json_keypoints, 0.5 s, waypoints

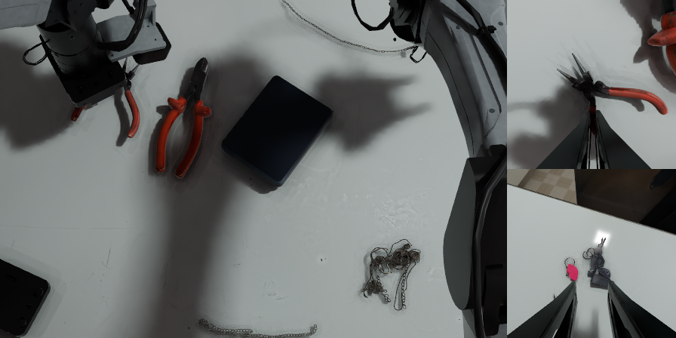R 471 -155 107, 45 -45 -77, -71 -70 0, 36. L 271 264 26, 2 -1 -100, -60 -80 0, 8. Camera -40 -82 882, 32 14 -94, 40 -92 0
{"right": {"points": [416.3, -100.6, 199.4, 490.7, -135.1, 107.4, 450.8, -174.9, 107.3]}, "left": {"points": [268.5, 265.0, 145.8, 262.1, 252.6, 25.8, 279.2, 275.3, 25.9]}}

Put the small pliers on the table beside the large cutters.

{"right": {"points": [417.1, -100.6, 199.6, 490.6, -135.2, 106.9, 450.5, -175.0, 107.1]}, "left": {"points": [263.6, 267.0, 131.7, 255.2, 259.5, 11.9, 267.3, 275.4, 11.7]}}
